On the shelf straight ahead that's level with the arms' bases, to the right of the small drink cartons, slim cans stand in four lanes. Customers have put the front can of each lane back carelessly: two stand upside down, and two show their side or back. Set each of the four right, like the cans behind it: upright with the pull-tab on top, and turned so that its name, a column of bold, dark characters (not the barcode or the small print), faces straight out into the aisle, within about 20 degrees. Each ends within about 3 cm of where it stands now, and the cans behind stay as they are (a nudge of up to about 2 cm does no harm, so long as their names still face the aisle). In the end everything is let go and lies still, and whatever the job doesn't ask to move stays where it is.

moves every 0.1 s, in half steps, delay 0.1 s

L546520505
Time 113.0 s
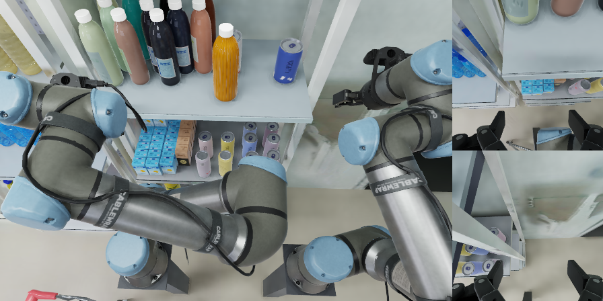C558 R590647381500587549600502496088 L420647356502588547600500496087

L592538510503498499500
L614548513
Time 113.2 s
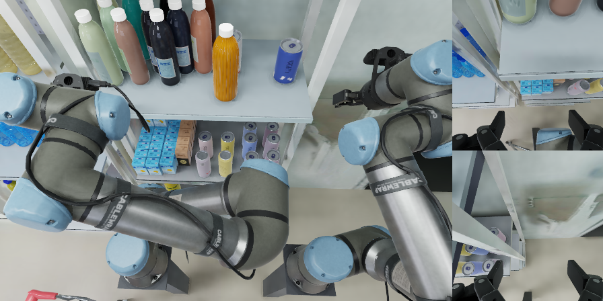C558 R590647381500587549600502496088 L424648357501588547600500496087

L602542512
L587538510503500499500
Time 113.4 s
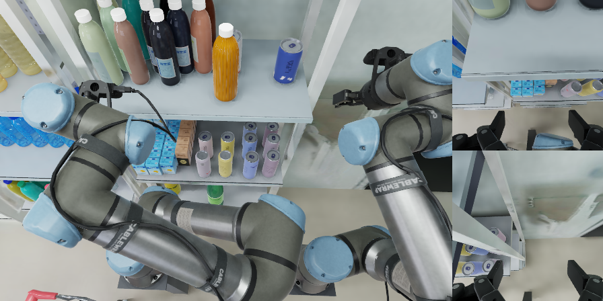C558 R590647381500587549600502496088 L434653358501588548600500497087

L585538507
L580540507504498500500
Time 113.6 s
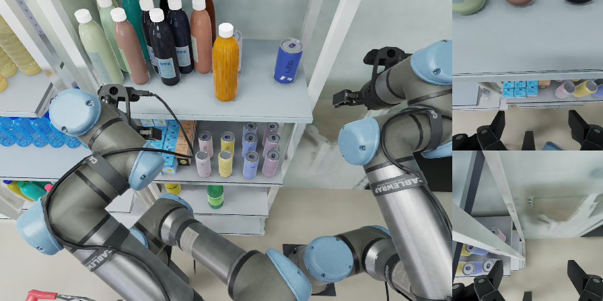C558 R590647381500587549600502496088 L442656359502587548600500497087

L585540507504500500500
L585546505506498501500
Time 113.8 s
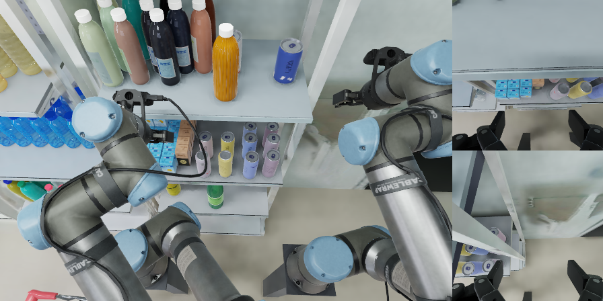C558 R590647381500587549600502496088 L450660359501587550600500497087

L588550504507500499500
L595560502511500500500
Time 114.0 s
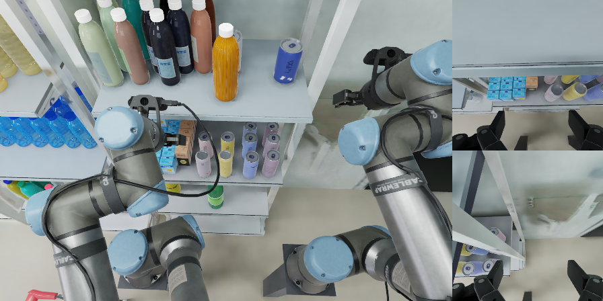C558 R590647381500587549600502496088 L457664360501586552600500498087

L600564502512500499500
L610576498515500500500
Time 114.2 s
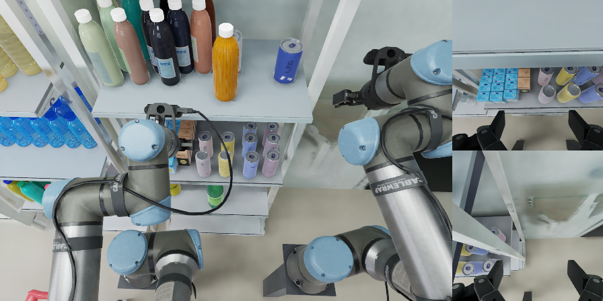C558 R590647381500587549600502496088 L466669360501584555600500497087

L613582497518498499500
L615590492520500500500
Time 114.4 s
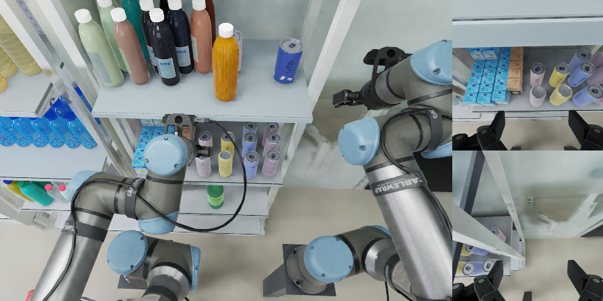C558 R590647381500587549600502496088 L476676360501581559600500498087

L613592491520500500500
L613594491522500501500
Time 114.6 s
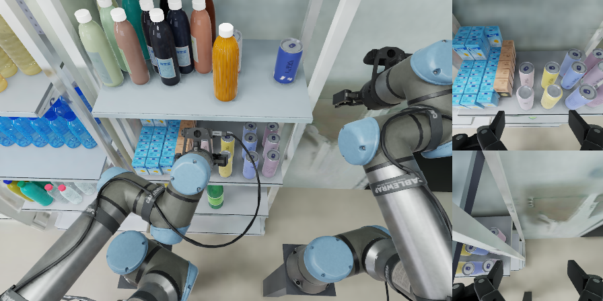C558 R590647381500587549600502496088 L486683359501577564600500498087

L613594491522500501500
L613592491522500499500
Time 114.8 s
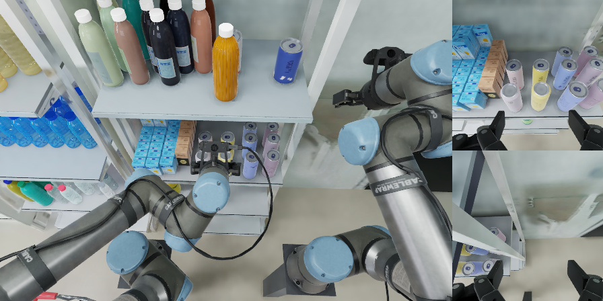C558 R590647381500587549600502496088 L496692358501573569600500498087

L613592491522500501500
L573560493513500499500
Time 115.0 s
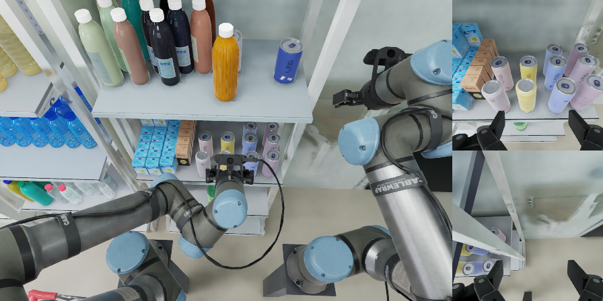C558 R590647381500587549600502496088 L507700358502568574600500498087

L532528497
hold
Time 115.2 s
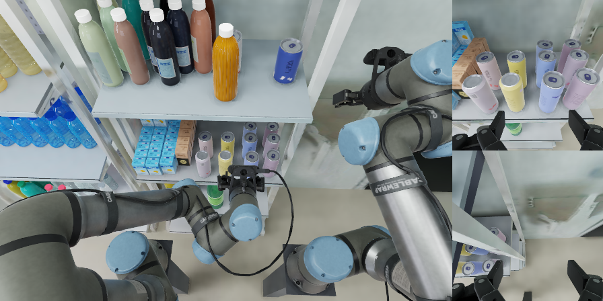C558 R590647381500587549600502496088 L513706357502565576600500498087

hold
hold
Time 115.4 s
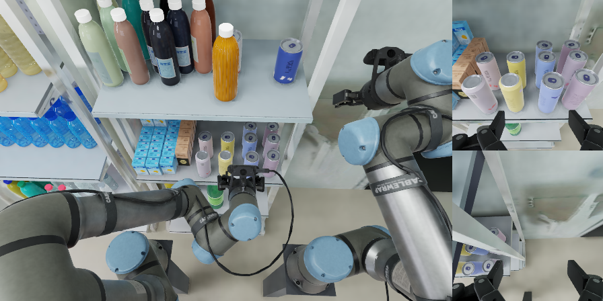C558 R590647381500587549600502496088 L513705357502565576600500498087

L520508529497508501482
L542514558493516501482
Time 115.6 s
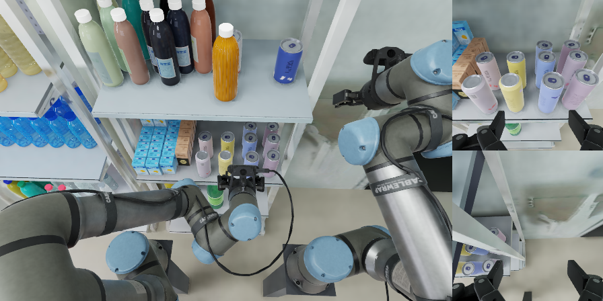C558 R590647381500587549600502496088 L513705357502565576600500497087

L560518581488522501484
L561516579488522503500
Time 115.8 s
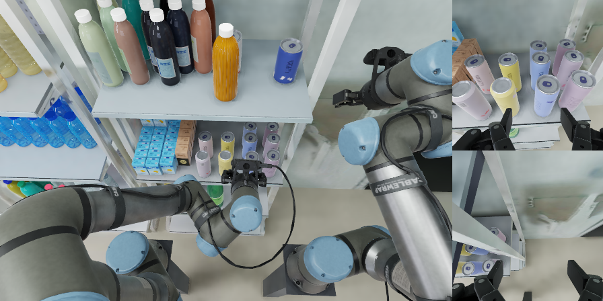C558 R590647381500587549600502496088 L518707363506567574600500492069

L539510550492514503500
L518504523497506501500
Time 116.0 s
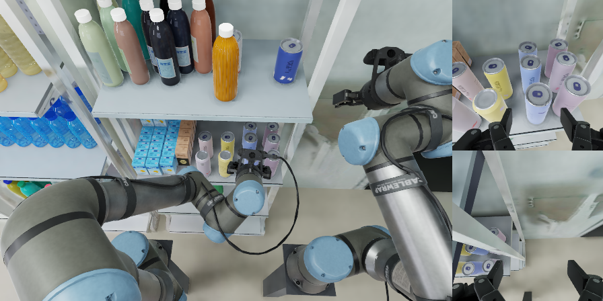C558 R590647381500587549600502496088 L523709370510569571599501485070

hold
hold
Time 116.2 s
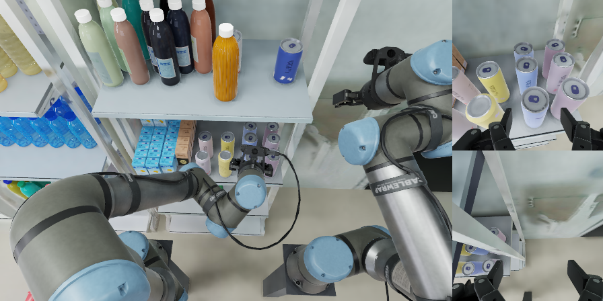C558 R590647381500587549600502496088 L524709371511570571599501484070

hold
hold
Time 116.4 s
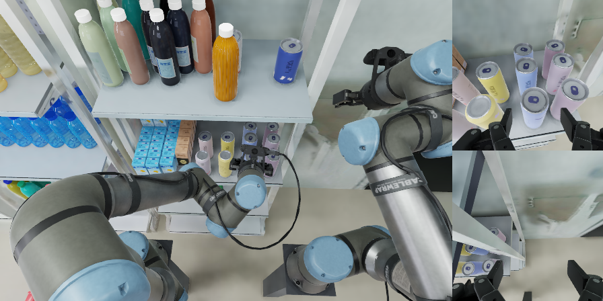C558 R590647381500587549600502496088 L524709371511570571599501484070

L504516521
L506532542
L509542554503500499500
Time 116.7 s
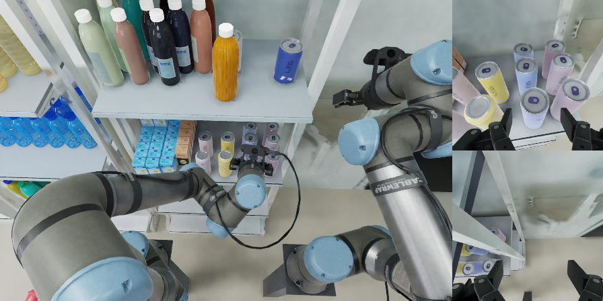C558 R590647381500587549600502496088 L524710373511570571599500484070

L510538548
L506534531
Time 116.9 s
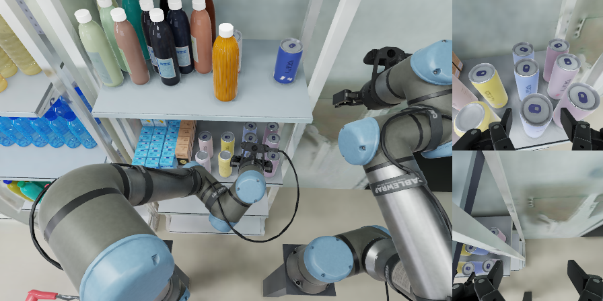C558 R590647381500587549600502496088 L525714378511569571599500484070

L504532517
L502520505501500498493
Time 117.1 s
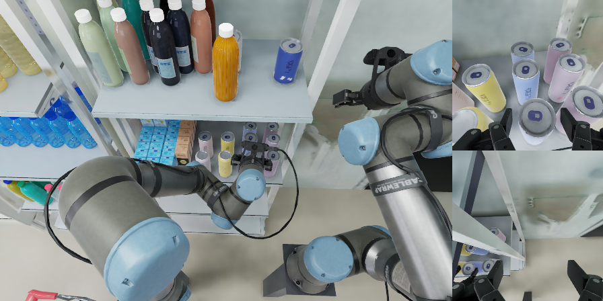C558 R590647381500587549600502496088 L525717381511569572599500484070

L501510503500500500493
L500500500500500500460
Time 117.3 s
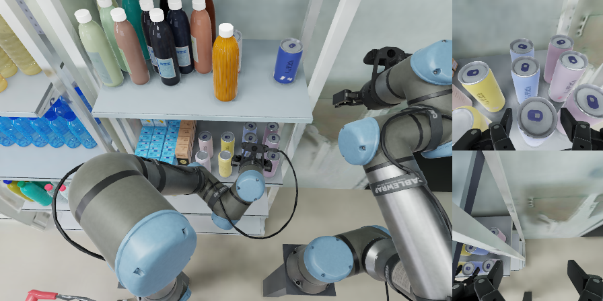C558 R590647381500587549600502496088 L526719381512569572599500484066

L500502500500500500460
L500490500500514500460
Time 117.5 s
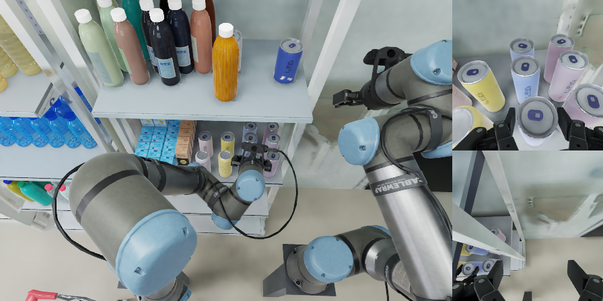C558 R590647381500587549600502496088 L526719381512569571599500484058

L503482499497528501460
L503480499495552502460
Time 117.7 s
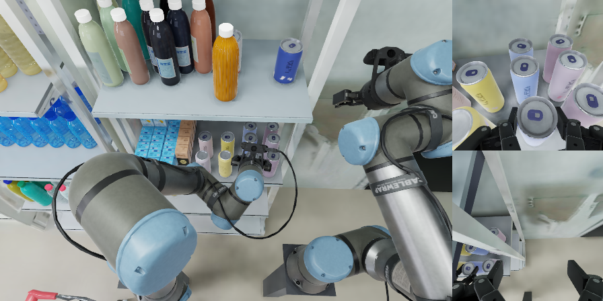C558 R590647381500587549600502496088 L526719381515569571598500480054

L505484498493566501460
L504492500496576500490
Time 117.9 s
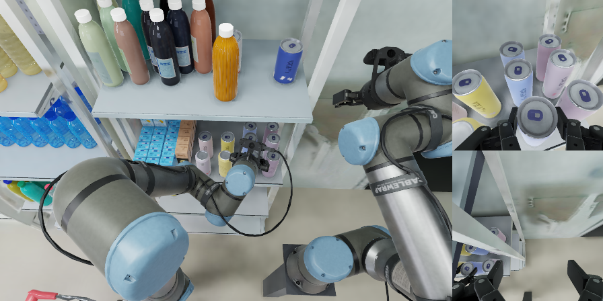C558 R590647381500587549600502496088 L526717381526571566593500464054

L505494498499576502490
L505500498503576499490
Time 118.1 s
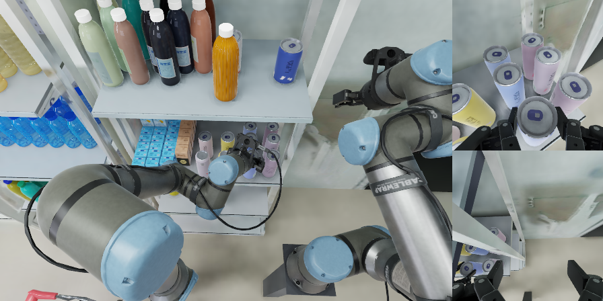C558 R590647381500587549600502496088 L527717380540572557582499443054

L504498495503578497490
L504500495503578493490
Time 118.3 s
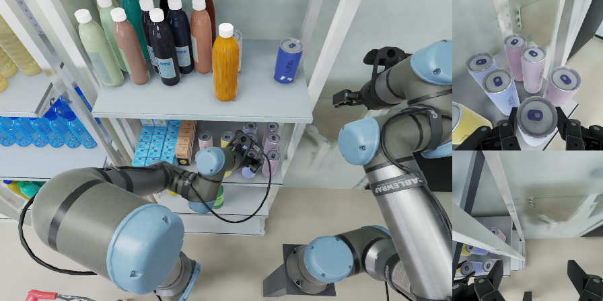C558 R590647381500587549600502496088 L527717380553572546566499425054

L502498495505578493490
L503498497505576493490
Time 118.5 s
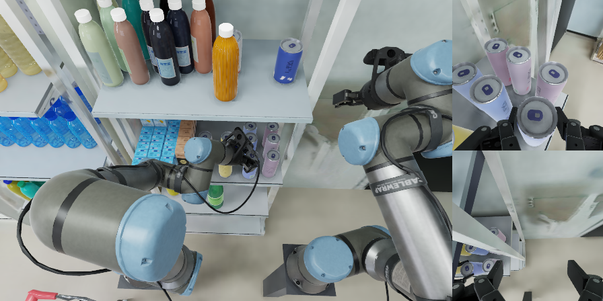C558 R590647381500587549600502496088 L527717379564570532546499411054

L502498496503574497490
L503502499501560498490
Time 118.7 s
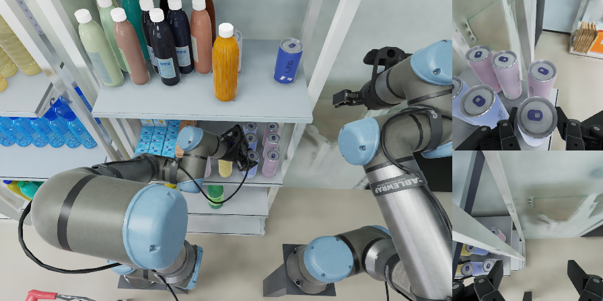C558 R590647381500587549600502496088 L527717379571569516523499403054

L501506498501546498490
L500506500501524498516
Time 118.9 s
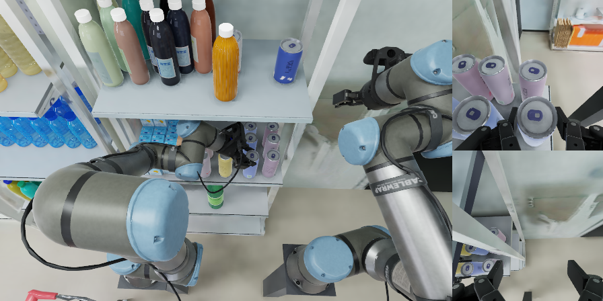C558 R590647381500587549600502496088 L528718379573568503505499400054

L500502500500510500516
L497476503501494487516
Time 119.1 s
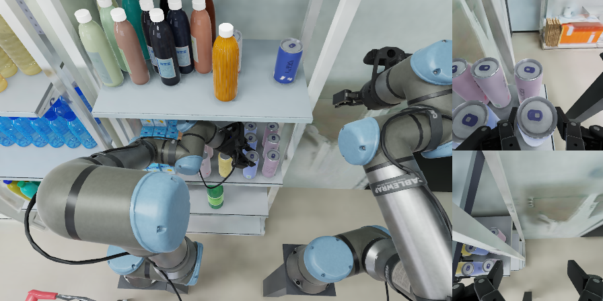C558 R590647381500587549600502496088 L528718378573568498497499400057

L495452502500486476510
L507444503500484470500
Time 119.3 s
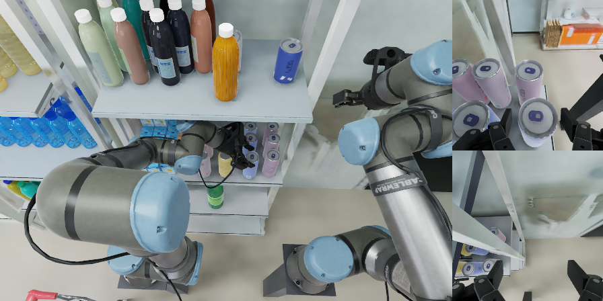C558 R590647381500587549600502496088 L527716379576565499499499400070

L524452504500486476500
L555472509502494486500
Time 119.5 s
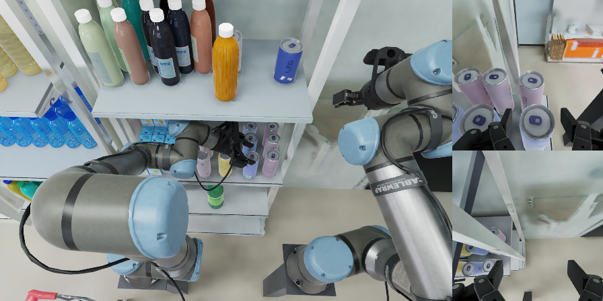C558 R590647381500587549600502496088 L528711379582558503505499400070

L575484509501496492500
L559496506
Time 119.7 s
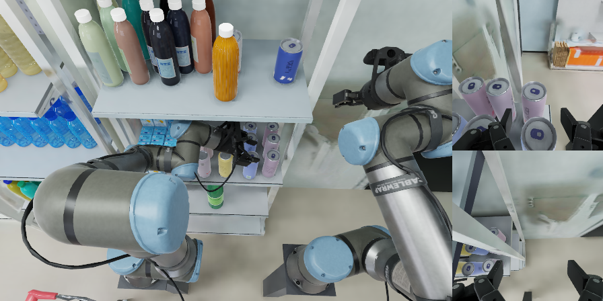C558 R590647381500587549600502496088 L533709380584554505507500400070

L525498502
hold
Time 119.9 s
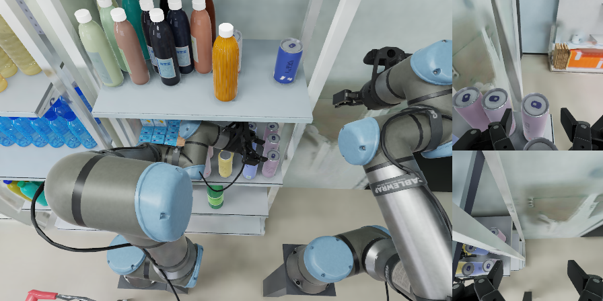C558 R590647381500587549600502496088 L538709380584553506507499400070

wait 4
L522516501499504506500
L543532501501506513500
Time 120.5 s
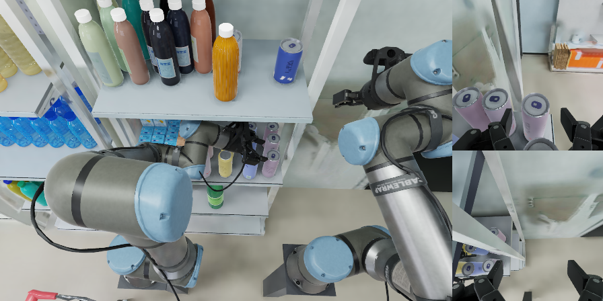C558 R590647381500587549600502496088 L538708380584554506507500400070

L554542502499508517500
L547542503499506517500
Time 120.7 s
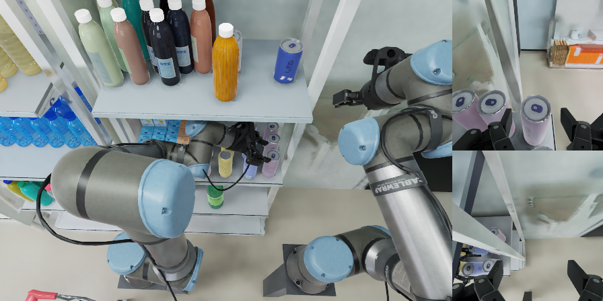C558 R590647381500587549600502496088 L543712381582558504505500400070

L530538502499506517500
L517536501500504515500
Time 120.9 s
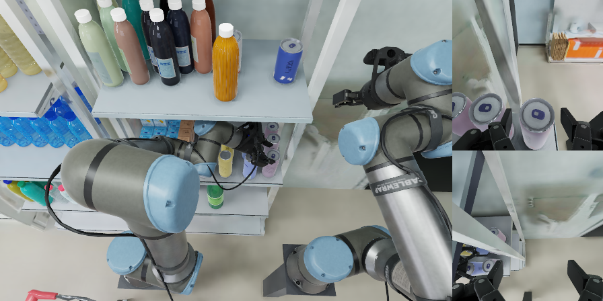C558 R590647381500587549600502496088 L546715381579562502503500400070

L504522500500502509493
L500512500498502504493
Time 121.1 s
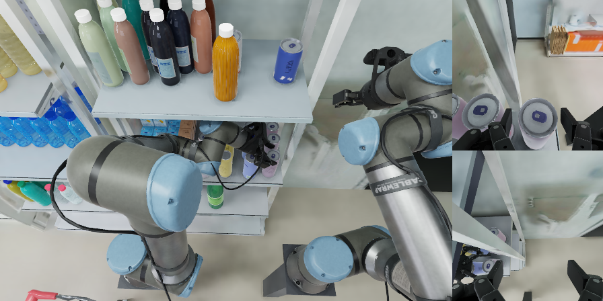C558 R590647381500587549600502496088 L548718381576565501501500400070

L500504500500500500460
L500504500500500500460
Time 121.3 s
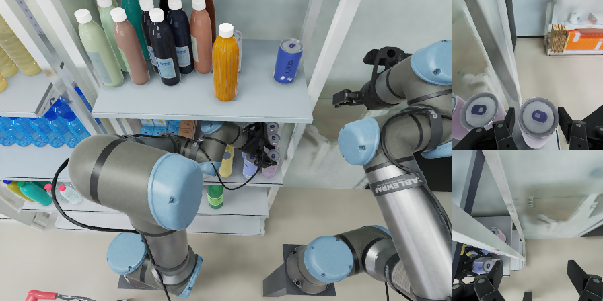C558 R590647381500587549600502496088 L548719381575566501501500400062

L500494500500486500460
L500488500497472501460
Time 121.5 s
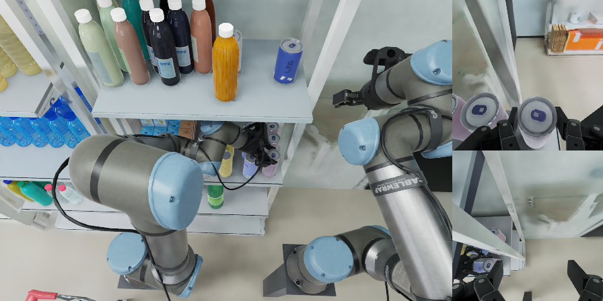C558 R590647381500587549600502496088 L548718381575566502502501400055

L499488502499450502460
L498492504499436502460
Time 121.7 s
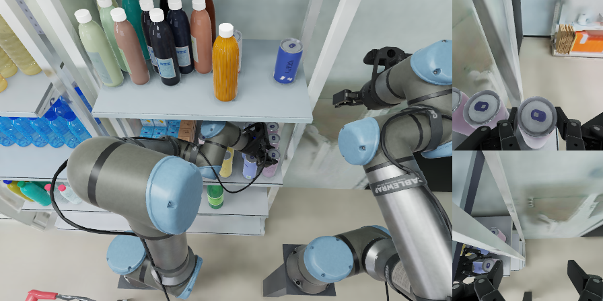C558 R590647381500587549600502496088 L548717381574566509512500401055

L498498504498428505490
L498496504496426509490
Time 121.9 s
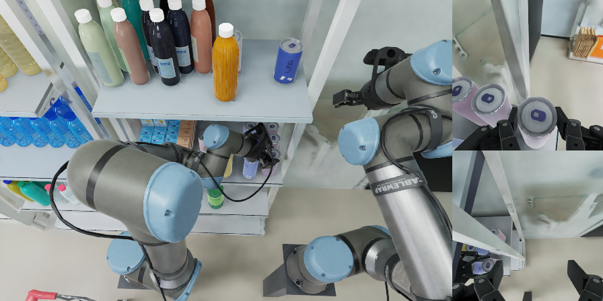C558 R590647381500587549600502496088 L547717382570567524532500405055

L497496503495426511490
L497494503495426507490
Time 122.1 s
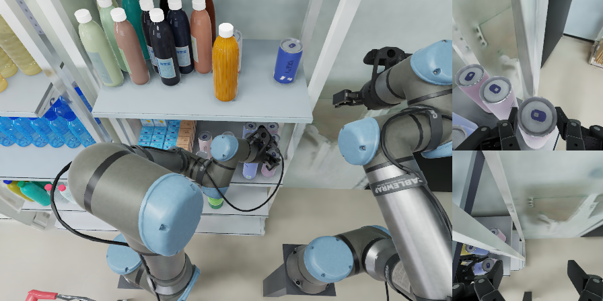C558 R590647381500587549600502496088 L547717382560570538553500415055

L496496505497426503490
L498498505498426499490
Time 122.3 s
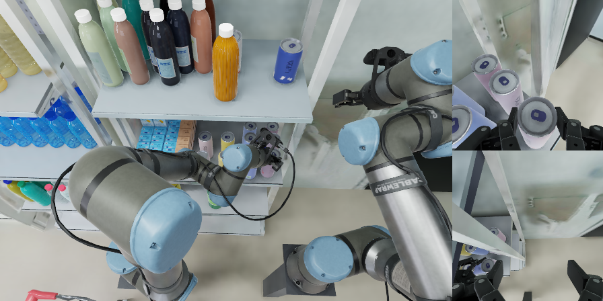C558 R590647381500587549600502496088 L547716382549572550572500430055

L495502502500424500490
L495502502503424499490
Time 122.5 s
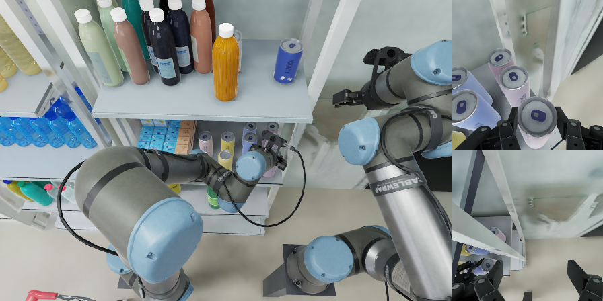C558 R590647381500587549600502496088 L546716383535572560586500449055

L496502500505426498490
L497502501507426499490
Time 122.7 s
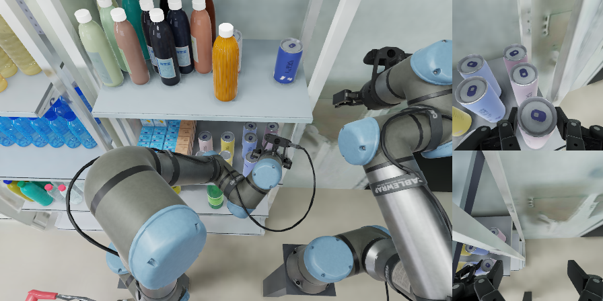C558 R590647381500587549600502496088 L546716383520571567596501471055

L496502500509426500490
L496502500508426501490
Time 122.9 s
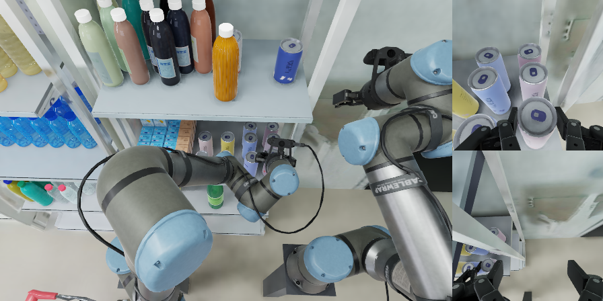C558 R590647381500587549600502496088 L545716383504570572600501493055

L494504499508426501490
L496504500508428501490
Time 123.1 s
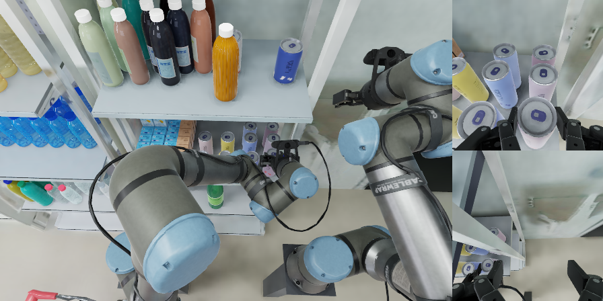C558 R590647381500587549600502496088 L545717383487568572599501517055

L496508498506442501490
L496512498504456500490
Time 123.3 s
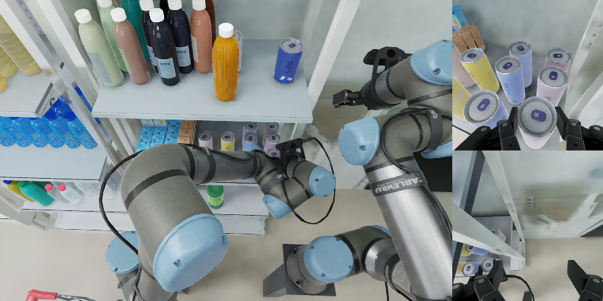C558 R590647381500587549600502496088 L544717383471566569592501538055

L498510499500478500515
L500506500500490500515
